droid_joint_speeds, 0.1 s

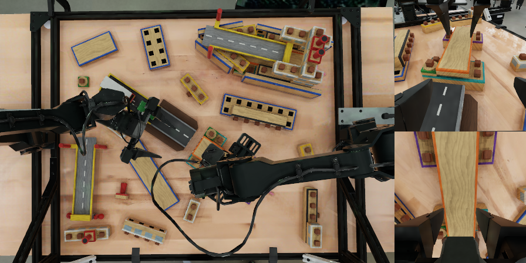R joints 13 114 91 -64 0 49, -81 -83 89, -1 4 -100, -80 60 3, 48. L joints 16 88 26 36 39 16, -13 87 108, -43 -83 -35, -90 44 4, 79. Camera -3 -2 851, 2 0 -100, -1 -100 0

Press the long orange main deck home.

[-0.17, 0.06, 0.02, 0.28, 0.00, 0.22, 0.96, 0.00, 0.00, 0.00, 0.00, 0.00, 0.00, 0.01]
